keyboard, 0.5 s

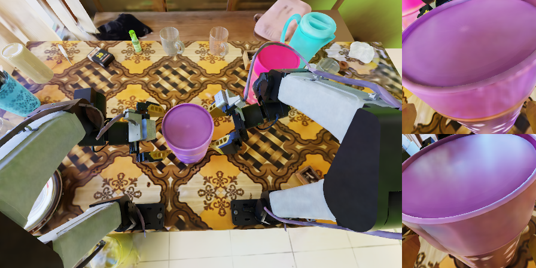R 39 427 187, -91 38 -18, -10 21 97, 94. L -87 425 174, 90 39 18, 10 21 -97, 94. Camera 574, 2 93 38, 100 -2 0

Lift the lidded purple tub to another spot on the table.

R> a14 r9 s6 k1 q1 j5 L> d14 r8 s7 k1 e2 l5
